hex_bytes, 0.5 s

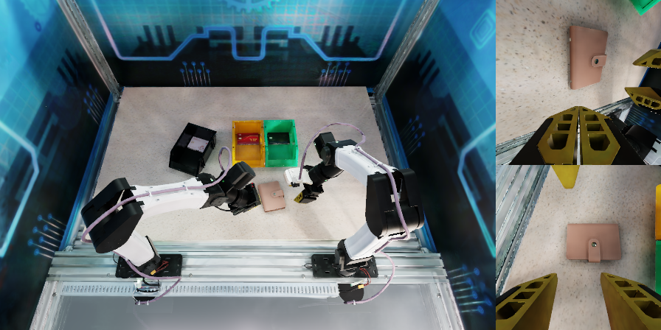R 161 867 400, -58 80 -15, -24 1 97, 51. L 32 862 355, 56 82 13, 79 -58 21, 0. Camera 942, 0 87 50, 100 -1 0

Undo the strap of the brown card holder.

8938CF9337FA8027FD743800800800800800800FFF
